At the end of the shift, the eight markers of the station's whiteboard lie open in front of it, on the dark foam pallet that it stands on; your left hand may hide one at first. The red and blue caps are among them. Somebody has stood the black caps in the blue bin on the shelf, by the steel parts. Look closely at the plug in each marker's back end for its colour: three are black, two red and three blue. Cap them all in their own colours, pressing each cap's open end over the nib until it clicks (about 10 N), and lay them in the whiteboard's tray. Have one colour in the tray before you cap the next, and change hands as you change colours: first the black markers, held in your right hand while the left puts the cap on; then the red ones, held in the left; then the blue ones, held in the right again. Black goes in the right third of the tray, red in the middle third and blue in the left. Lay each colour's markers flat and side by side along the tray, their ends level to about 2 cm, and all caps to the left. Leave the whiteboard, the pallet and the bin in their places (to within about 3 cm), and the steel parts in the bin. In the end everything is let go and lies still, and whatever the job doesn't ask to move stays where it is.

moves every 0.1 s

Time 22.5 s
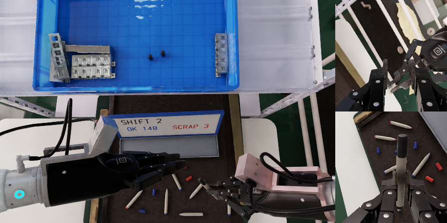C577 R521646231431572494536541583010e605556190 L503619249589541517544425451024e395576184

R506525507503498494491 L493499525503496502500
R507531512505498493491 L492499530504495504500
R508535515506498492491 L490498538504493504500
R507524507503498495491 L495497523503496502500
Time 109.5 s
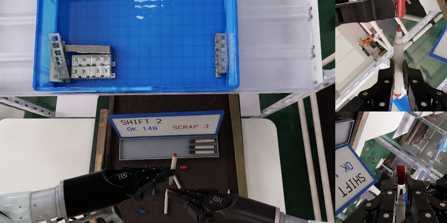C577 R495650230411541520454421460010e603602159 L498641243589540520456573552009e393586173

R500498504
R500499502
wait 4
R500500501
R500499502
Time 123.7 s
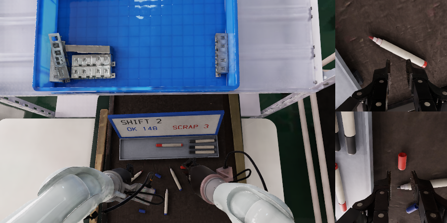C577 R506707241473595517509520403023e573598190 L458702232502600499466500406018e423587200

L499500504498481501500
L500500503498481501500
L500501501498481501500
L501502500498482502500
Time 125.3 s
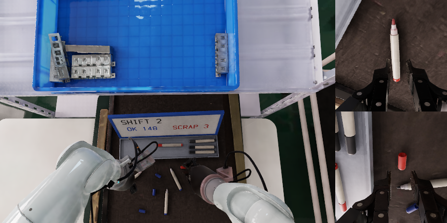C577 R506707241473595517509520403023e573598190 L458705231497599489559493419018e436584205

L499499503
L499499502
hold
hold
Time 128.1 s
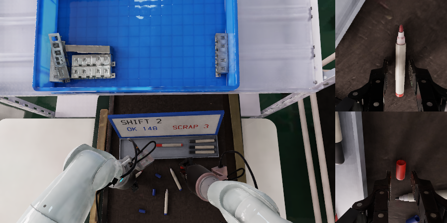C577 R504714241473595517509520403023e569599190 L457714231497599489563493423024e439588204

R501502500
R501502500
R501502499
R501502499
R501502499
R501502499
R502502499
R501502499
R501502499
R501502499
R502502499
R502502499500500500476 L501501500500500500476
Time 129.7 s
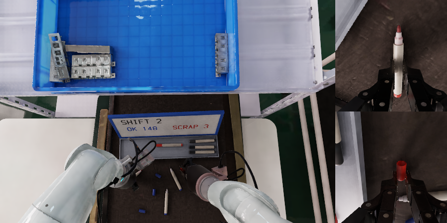C577 R504715241473595517509520402010e570599190 L457714231497599489563493423009e439588204

R501484500500501500490 L501487499500501499492
R500481502498507503490 L499479502501505498492
R499482504497513506490e516492502 L499475504502509496492
R500487502496517507490e518495498 L501477506503512494492
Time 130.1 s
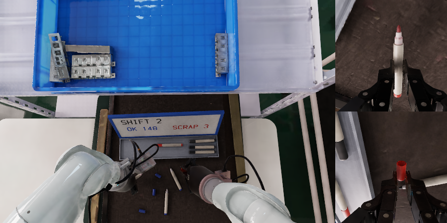C577 R504709241470594517495517402010e574597190 L459707231501600490554491416009e433586204

R498488502496517508490 L500481507503513493492
R498490501496517509490 L502483507504513494492
R498491500495517509490 L503483507504513494492
R498491500494517508490 L507484507504514494492
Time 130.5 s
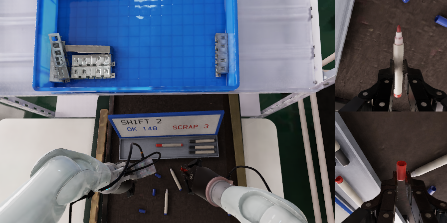C577 R504706241465592519472509404010e579598187 L462701232508599493537490408009e425583203

R497489501494517508490 L506485509505513494492
R497490500494517509490 L508484508505513494492e482489496
R498491499494517509490 L506484508505512494492e483489496
R497491500493516509491e512499494 L505484510506513494492
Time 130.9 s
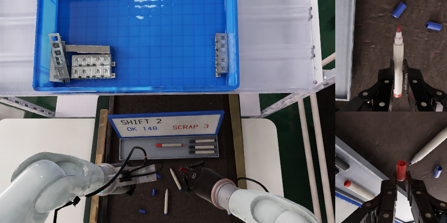C577 R504702241459589521448496414010e584599183 L466696234516599496517493402009e419580201

R496490501493516509491e511498496 L506485509507513494492
R497490502493516508491 L507485508507512495492
R496489501493516509491 L507485507506513495492
R496490499492516509491 L508484508506513495492
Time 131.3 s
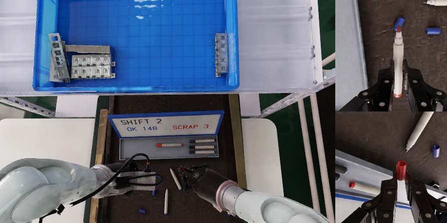C577 R503699242453586522431481430010e587599181 L469690236524597500496501400009e414579199

R498490500492516509491 L507484509507512495492
R496490500492516509491 L507484508508513495492
R497490500492516509491 L507485507507512495492
R496490500492515510491 L507485507507512495492
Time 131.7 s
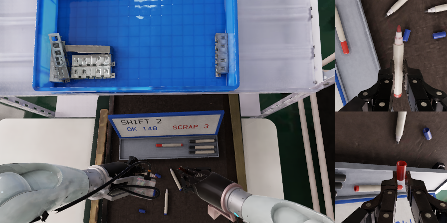C577 R502695241447582524420462453010e590601176 L474684239533594505475513404009e409577197

R497490501491515510491 L507485507508512495492
R497490501490515509491 L507485507508512496492
R497490501490515509491 L506485506508512496492
R497490500490514509491 L507485506508512496492
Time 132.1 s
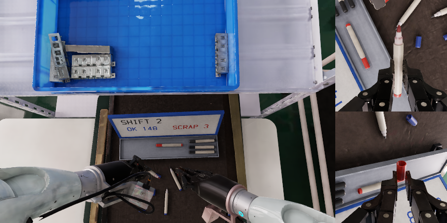C577 R501692241443578524418448475010e592602173 L478679240539592508460525412009e406577195

R498491500490514510491 L507485506508511496492
R498490501490515510491 L507485506509512496492
R498491500490515509491 L507485506509512495492
R497489501490514509491 L506486506509511496492
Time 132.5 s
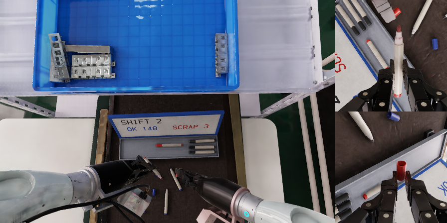C577 R501690241438574526423436500010e594603170 L482672242547587511446538425009e403576192

R497489501490514510491 L506486506508511496492
R498490501489513510491 L508485505509511496492
R498491500488513510491 L506486507509510496492
R497489502488514510491 L506487505510511497492
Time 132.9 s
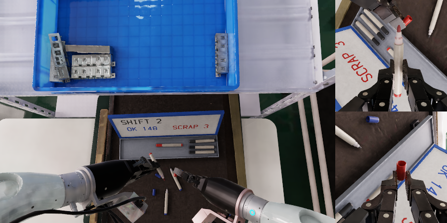C577 R500686241432568527438427528010e595605166 L486666245555582513436552444009e400577189

R497490500488513510491 L506486506510510497492
R497490500489512510491 L507486505510510496492
R498490501488513510491 L507486506510510496492
R498491500487512510491 L506487506510510497492
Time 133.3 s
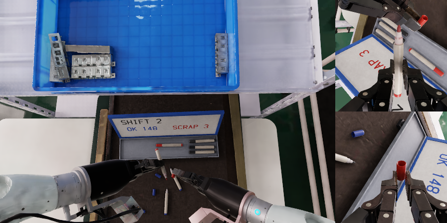C577 R498683240428563528455426551010e595606163 L490660247562577516431563464009e399577187

R498490502488512510491 L506486507511509497492
R498490501487512510491 L506486507511509497492
R498490500487511510491 L506487505511509497492
R498489501487511510491 L506486506511509497492
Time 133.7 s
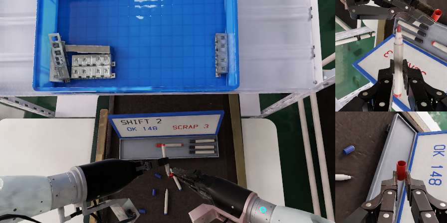C577 R498679240424558529476433570010e596606161 L494654249568571518431571486009e398579185

R498490500487511510491 L506487506512508498492
R498490500487511510491 L506487507512508498492
R498490500486511510491 L507486505513509498492
R498490500486510511491 L506486506512508497492
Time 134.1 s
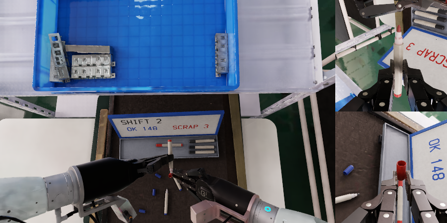C577 R497677240421553530494444583010e596607160 L497649251573565521432573506009e397580183

R498490500486509511491 L506487505512507498492
R497490500485510511491 L505488506512507498492
R496489500486509510491 L506488505513508498492
R498493500492505506491 L503494503507503499492
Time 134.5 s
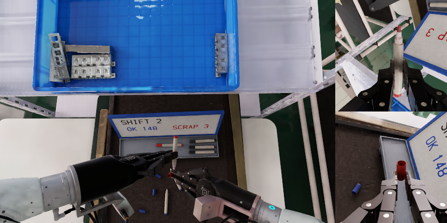C577 R496673239418547531514464592010e596608158 L500643253578558524437572529009e396583181

R498493501492505507491 L503497501507503499492
R497491500488508509491 L503496501512506499492
R497490500485509511491 L501499500513506498492
R498489501486508510491 L498503499513505499492
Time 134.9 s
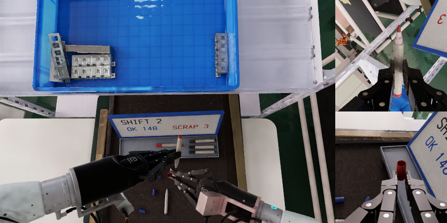C577 R495671239415542532527483595010e595609157 L502641254581551527442566548009e396586178

R499493502491505506491 L497505498506502500492
R498492501492504507491 L497505498507502500492
R499491502488506509491 L499501499512504499492
R499492503491504507491 L498504498507502499492
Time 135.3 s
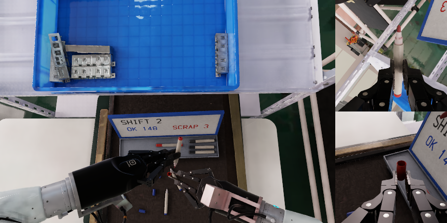C577 R495669239413538532535500594010e595609158 L501641253583547530445559559009e395590173

R499492503491504507491 L498506497507502500492
R499490504487506509491 L498502500512504500492
R499491504492504506491 L499503499507502500492
R499494503498501502491 L499505498
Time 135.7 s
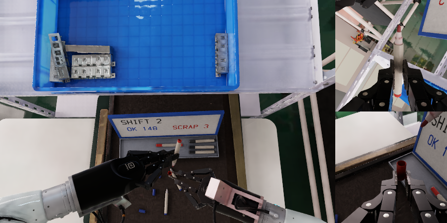C577 R495668239412535532539515591010e594609158 L501642253584543532448552567009e396593170

R499495502
R499496502
R499496502
R499497502
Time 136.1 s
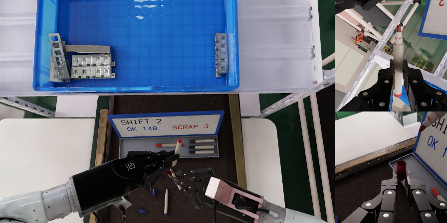C577 R495667239412535532539516591010e594609159 L501642253584543532448553567009e396593170

R499498502
R500498501
hold
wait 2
R500497501494503505491 L500500500507502500492
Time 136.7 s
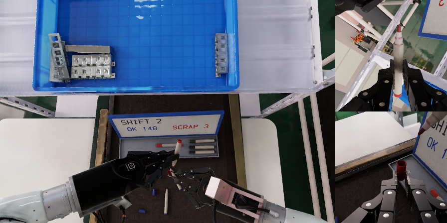C577 R495666239412534532540517590010e594609159 L501642253584543532448550569009e396594169

R500495502487505509491 L500500499513505500492
R501495503484506510491 L501505496513505499492
R500493504484506510491 L501507495512504499492
R500494502484505511491 L501508495506502499492
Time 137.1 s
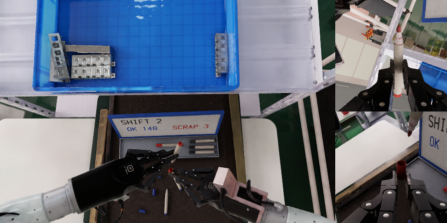C577 R495664240410528533542542580010e592609161 L500642253587536535453536581009e398598166

R500495502484505511491 L500508494501501499492
R501494503489503507491 L500505496
R501493504495501503491 L500503498
R501494504 L501502499
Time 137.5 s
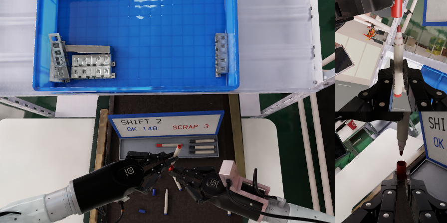C577 R495662241409524533541555573010e591609164 L500644252587536534454535581009e398599165

R501499502
hold
hold
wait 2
R498499500
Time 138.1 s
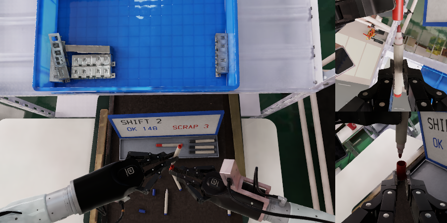C577 R495661242409525533541556572010e591608164 L500644252587535534454535581009e398600165

R497498501
R498499502
R500500501
hold
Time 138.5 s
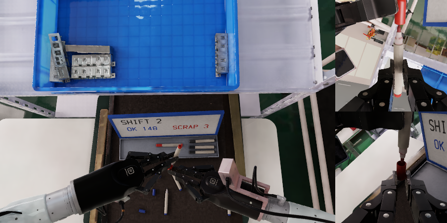C577 R495660242409524533541556572010e591608164 L500644252587535534454536581009e398600165

R501500501
hold
hold
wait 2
R501499500
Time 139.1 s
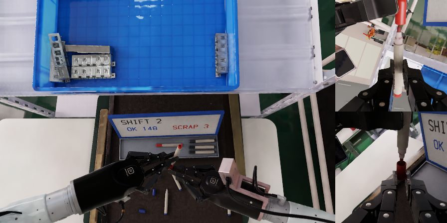C577 R495660243409525533541556572010e591608164 L500644252587535534454536581009e398600165

R501498500
R501498501
R501497502
R501496502
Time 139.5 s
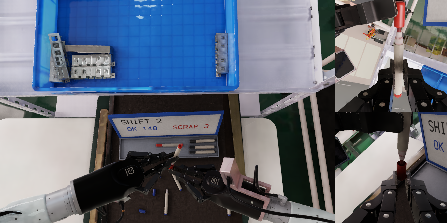C577 R495659243409525533541556572010e591608165 L500644252587535534454536581009e398600165

R502495503
R502494504
R502492505
R502492505 L499501499
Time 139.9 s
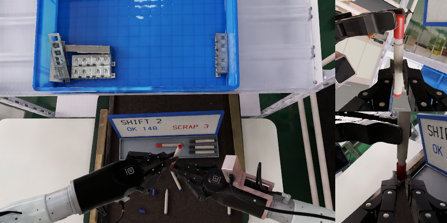C577 R496657244409525533541556572010e592607165 L500644252587535534454536581009e398600165

R502493504 L499502499
R501496503
R501495504 L498504498
R502493505 L498507496
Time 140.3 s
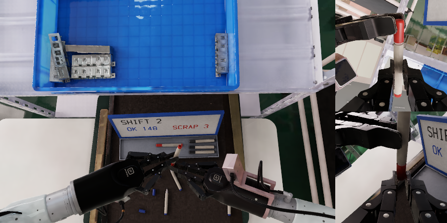C577 R496656245409525532541556572010e593606166 L500644252587534534454535581009e399600165

R503491506 L497510494
R502491507 L497509495
R501492507 L497509496
R501492507 L497509496
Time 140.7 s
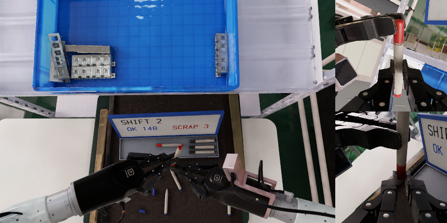C577 R497656244409526531541556572010e593606166 L501644251588533535454535581009e399601164

R501492507 L497509496
R501492507 L497509496
R501492507 L497509497
R501492507 L497509496
R501493506 L497510496
R501495505 L497510496
R501496504 L497511495
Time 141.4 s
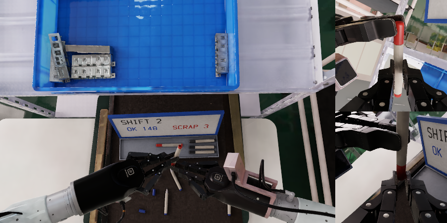C577 R497655245409526532541556572010e594606166 L501643252588533535454535581009e399601164

R500496504 L496511495
R500497503 L496512494
R500497503 L496512494
R500498502 L496512494
R500498502 L496513494
R500498502 L496513494
R500498502 L497513493
R500498502 L497513493
R500498502 L496513493
R500498501 L496513493
R500499501 L496513493
L497514493
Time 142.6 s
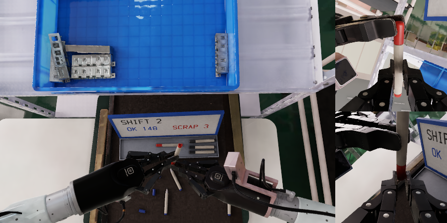C577 R497654246409525532541556572010e594605166 L501643252588532536454535581009e399601164

L497514492
R499504498500501501515 L498509495
R497509495500501501515 L499505498
R504512488499500500512 L501500501500501503492
R509522474497497498500 L504486511
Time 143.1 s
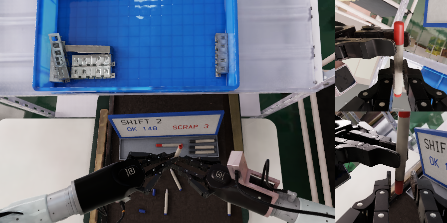C577 R498653247409522535541555572023e594606165 L501644252587535534454536581009e399600165

R519528470494498494500 L501502510503501506492
R523533468491498492500 L498521506504502511492
R524536467491498490500 L498526503504503511492
R523538468490498490500 L498526502503503510492
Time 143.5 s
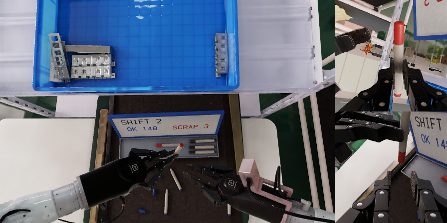C577 R507659241411531534546558567023e600604160 L500653253583546533452526584009e399599168

R523540468490498490500 L497527503503502511492
R525543469489499489500 L497528503504502512492
R517534474492498492500 L500515502503502507492
R517533474493498492500 L501516503502503507492
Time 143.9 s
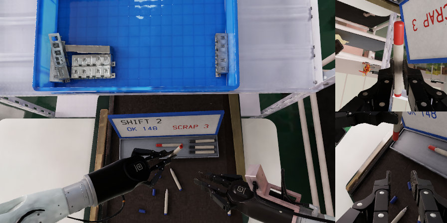C577 R515667236415542532552560560023e605600157 L498663254576556533451516586009e400598170

R521536471491499491500 L498523504503503510492
R526540469490499489500 L498528505503504511492
R518533472492498492500 L501515504503503506492
R519531473493499492500 L501516504502502507492
